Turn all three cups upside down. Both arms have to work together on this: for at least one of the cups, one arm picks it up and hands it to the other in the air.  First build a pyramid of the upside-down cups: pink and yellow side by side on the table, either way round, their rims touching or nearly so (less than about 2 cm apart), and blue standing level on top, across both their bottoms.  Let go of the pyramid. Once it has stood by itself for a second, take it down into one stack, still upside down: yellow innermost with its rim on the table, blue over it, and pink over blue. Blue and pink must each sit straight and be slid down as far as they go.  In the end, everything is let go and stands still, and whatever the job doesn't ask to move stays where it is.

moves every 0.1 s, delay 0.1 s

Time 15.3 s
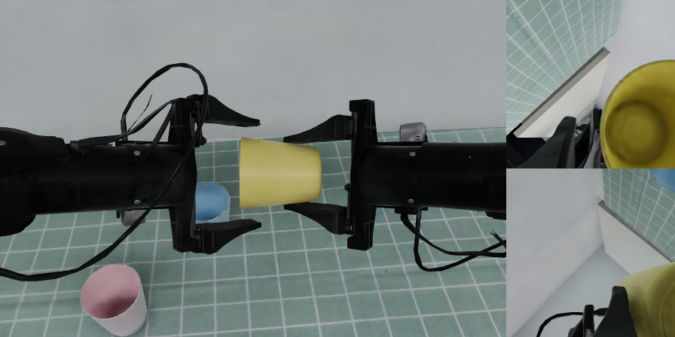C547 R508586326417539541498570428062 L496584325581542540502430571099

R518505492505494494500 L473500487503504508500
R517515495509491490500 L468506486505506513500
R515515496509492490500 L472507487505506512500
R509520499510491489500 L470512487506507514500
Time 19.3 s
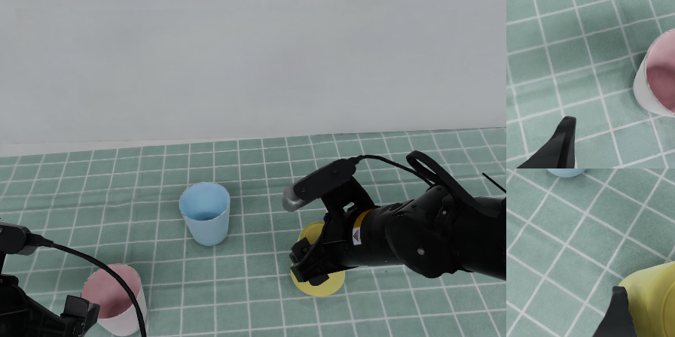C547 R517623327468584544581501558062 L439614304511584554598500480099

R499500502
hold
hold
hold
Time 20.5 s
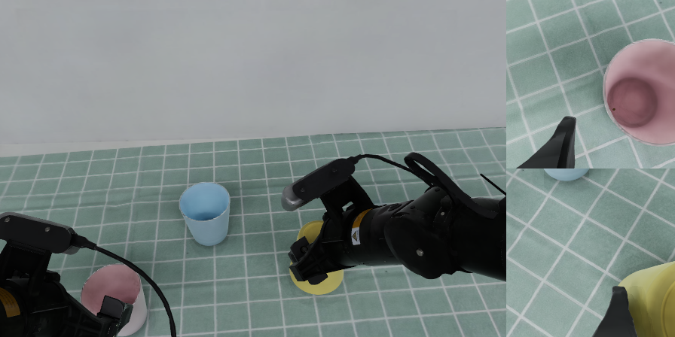C547 R516623328467583545581500558062 L447617306516584552596500471099

R500515500500500501500 L507525519
R500519500 L506523515
R500518500 L506518512
R499512501 L505512508500501500494
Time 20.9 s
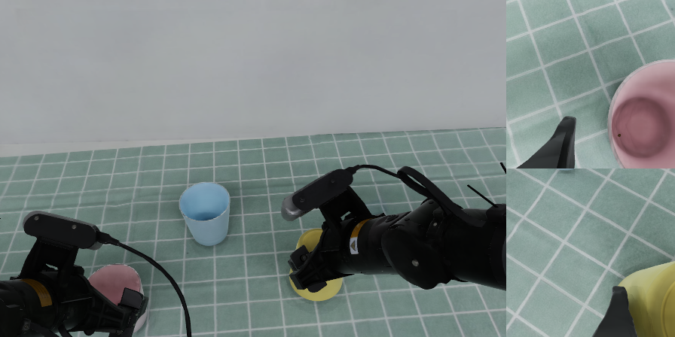C547 R516628328467583545581501559062 L449625313516584553596500470099

R499508501 L504508504500501500494
R500503501500500501523 L502504502500501500489
R500501501500500501523 L502503500500501500489
R500501500500500500513 L501503499499501500489
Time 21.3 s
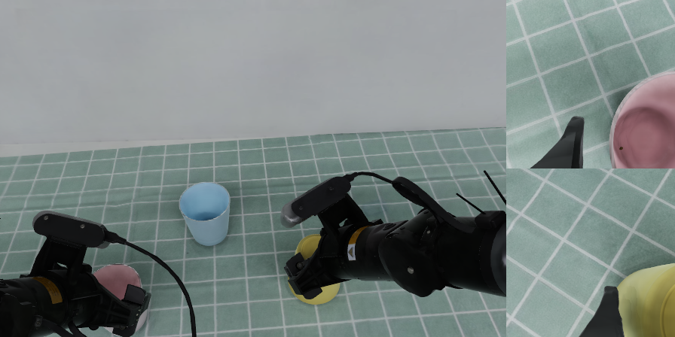C547 R516631328466583545581501559077 L450627315516583553595500470088

R501502499 L501502499499500500489
R501502499 L501502499499500500489
R501501500 L500502499499500500489
R501501500 L500501499499500501489
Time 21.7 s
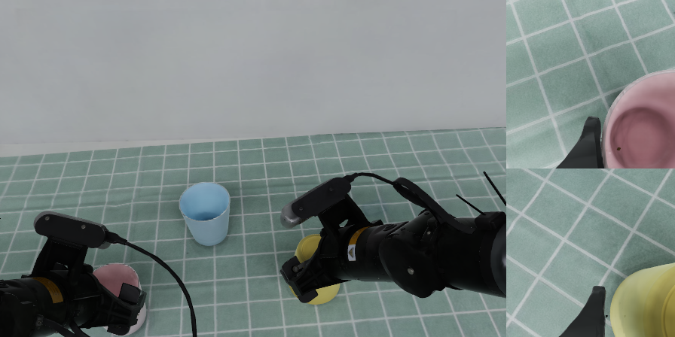C547 R516631328466582545581501559084 L450628315517583553595500470075

L500501499500500501494
L500501499499500500494
R502489497 L501484500499500499494
R505478493 L502467500498499498504
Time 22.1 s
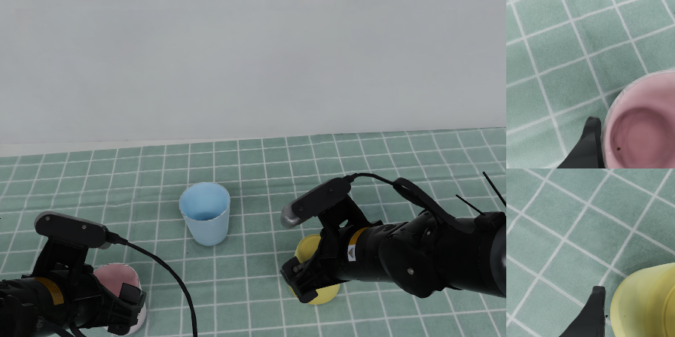C547 R516631328466583545581501559084 L451627315517583553595500470074

R507468490498502502500 L508450502495495492500
R508462489497503503500 L514439504493491486500
R507460490493507508500 L524441505491489482500
R506458491490510513500 L531446504490488481500
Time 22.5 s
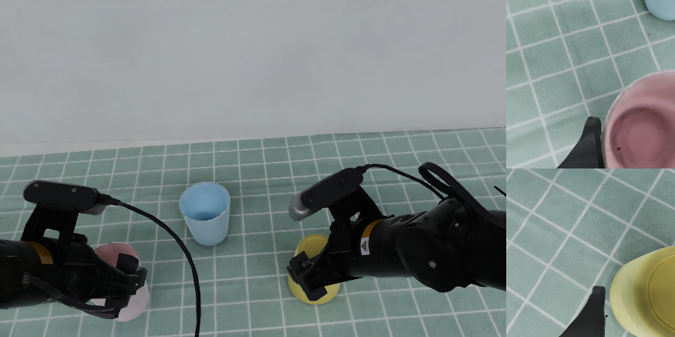C547 R518623324466583544582503557084 L454614316521585548596490475074

R505458492488513516500 L535456505489487480500
R503458492487513518500 L538465505488487480500
R502460493487513518500 L539474505487488480500
R501461493487513518500 L539478505487488480500
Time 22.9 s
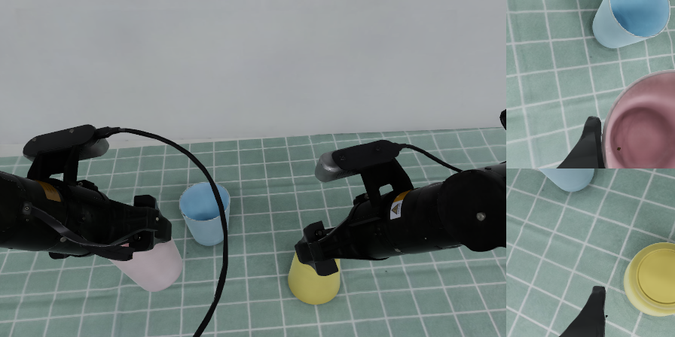C547 R521611322459583538587523543084 L465601319533585542594468491074

R500463493487513518500 L536481505487487480500
R500465494487514518500 L534481505487487480500
R500467495487514518500 L531482505488488480500
R499468496487514518500 L529483504488488480500
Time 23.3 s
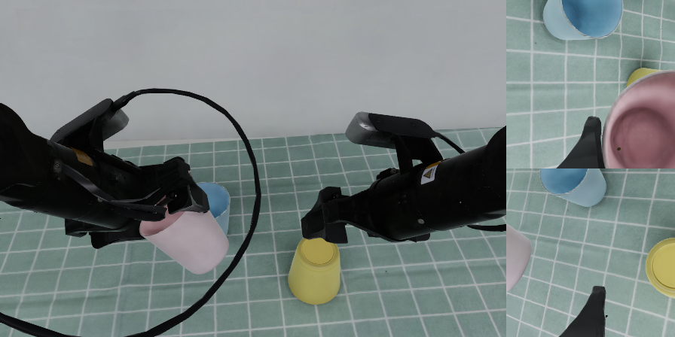C547 R521602320451580533587544524084 L476596322545582536586449510074

R499469496487513519500 L527484503488488480500
R498470495487513519500 L525484503488488480500
R498471495487513519500 L523485503488488480500
R498472496487513518500 L521485503488488480500
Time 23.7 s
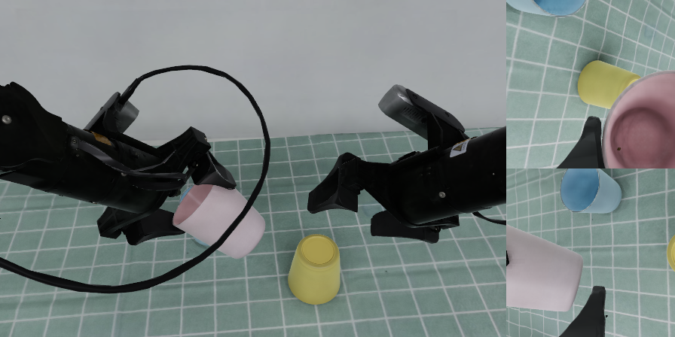C547 R522595320442576530579561501084 L484593323556576532571435529074

R498473496487513518500 L518485504489487479500
R498473496488513519500 L517484505489487479500
R498475496488513519500 L514486506490486480500
R498476496488513519500 L512488505489487480500
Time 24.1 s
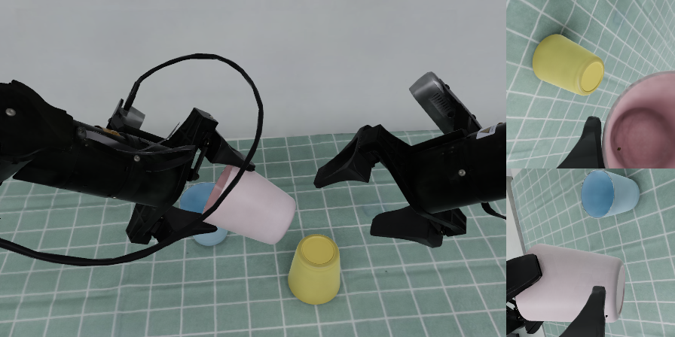C547 R522589319434569530566572479084 L491590323568567531551427546074

R498480495487513519500 L511490505488486480500
R498482495486513518500 L510490505488486480500
R498483495486513518500 L509490505488486480500
R498483494486513519500 L508490505489487480500
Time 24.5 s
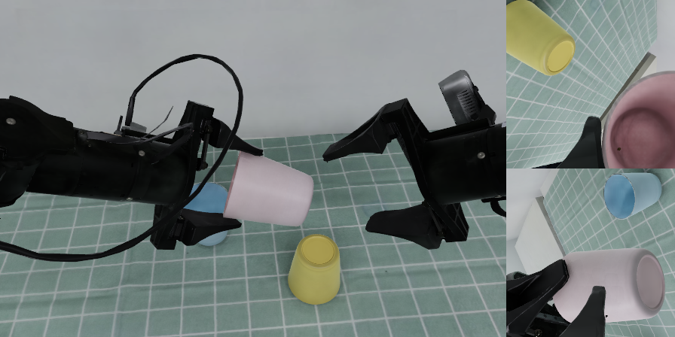C547 R522584319427561532547578459084 L495588324576556533528426561074

R498484494487513519500 L507491504490488482500
R498484495487512519500 L506491504492489484500
R499484496487512519500 L503492503495493489500
R499485497487513519500 L501493502498497494500
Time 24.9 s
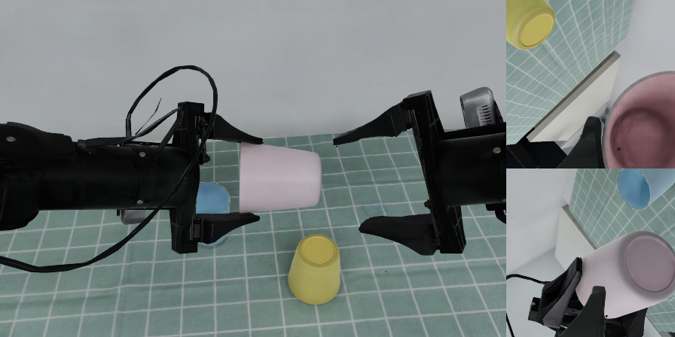C547 R522581319422552535525577441084 L497587326581545538505431572074

R499485497488512517500 L501494500
R499486497490511515500 L501495499
R499488499494507510500 L501495499
R500491499498504506500 L501495499
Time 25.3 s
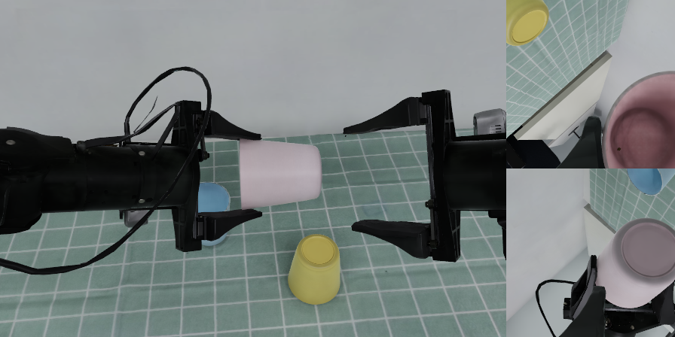C547 R522579318420545539505570429084 L498587326581544539501432573074

R500492499500501504500 L501495499
R500493499 L501496498
R499493499 L501496498
R499493499 L501496499
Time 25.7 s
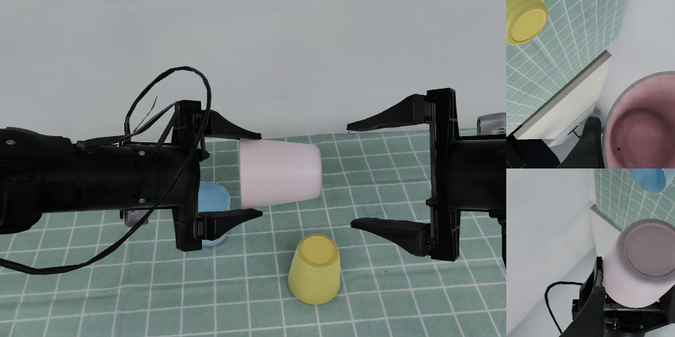C547 R522578318419543540501569427084 L498587326581544539501432573074

R499494499 L501497499
R499496499 L500497499
R499498498 L500498500
R499498498 L500498500
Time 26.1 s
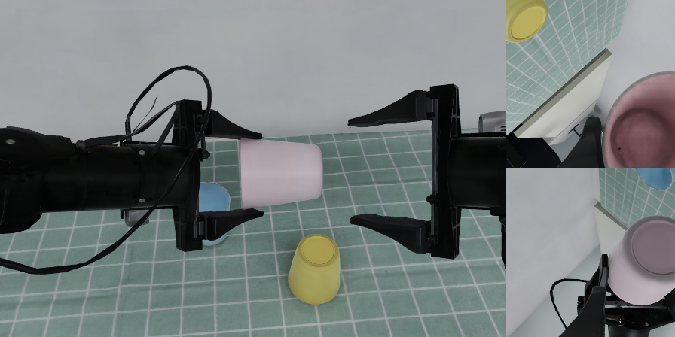C547 R522577318419542541499569428084 L498586326581543539501432573074

R500499499
hold
hold
hold
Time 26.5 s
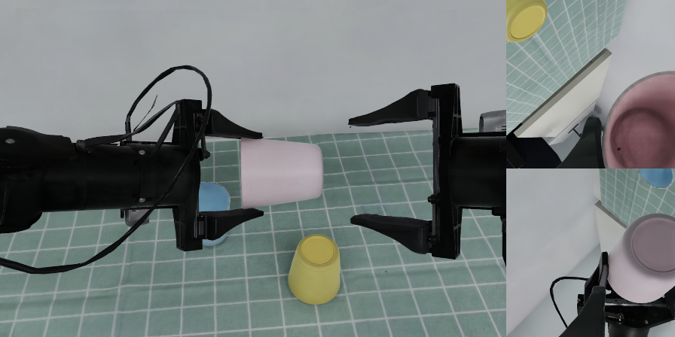C547 R522577318419542541499570428084 L498586326581543539501432573074

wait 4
R491508508
R482516515
R472521520500499501500
R468522523
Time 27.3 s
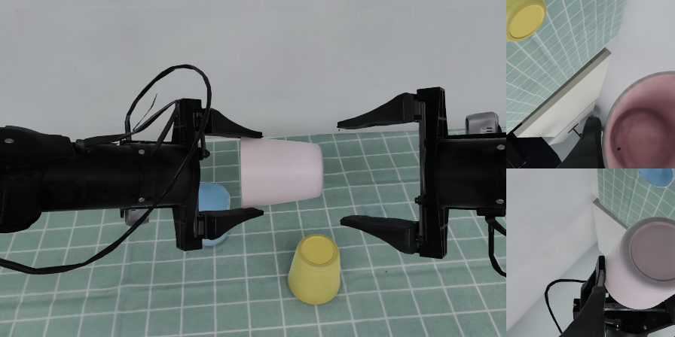C547 R518579320418541539500569428084 L498586326581543539501432573074

R471517520
R476512517
R485507512501501500494
R491504508501501500494
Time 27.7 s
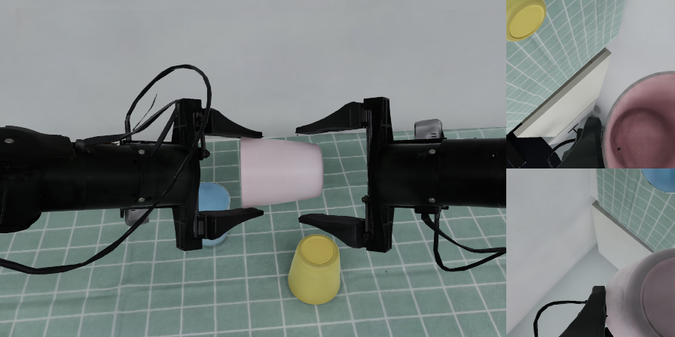C547 R510585325418541539500569428082 L498586326581543539501432573074

R495502505501500500489
R497501504500500499489
R498501503500501499489
R498501502500501500489
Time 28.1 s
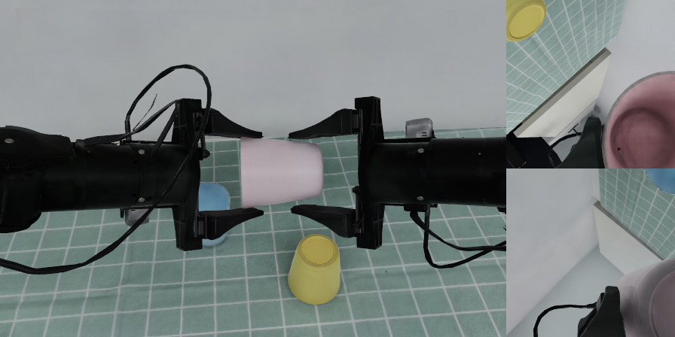C547 R508585326418540540500570428068 L498586326581543539501432573074

R498502502500500499489
R499502501499500499489
R499503501499500499494
R499502500499500500494
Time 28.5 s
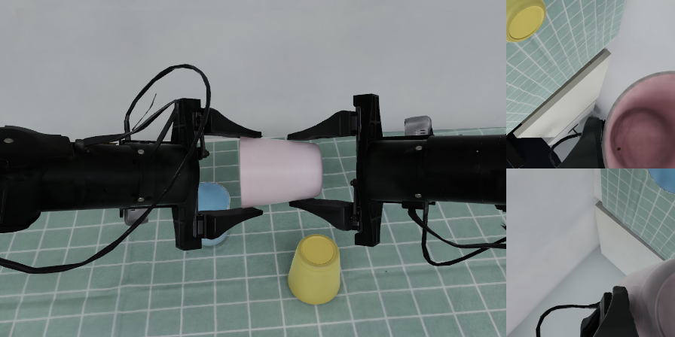C547 R508585327418540540500570429061 L498586326581543539501432573074

R500502500500500500494 L500500500500500500527
R500502500500500500505 L500500500500500500527
L500500500500500500516
hold
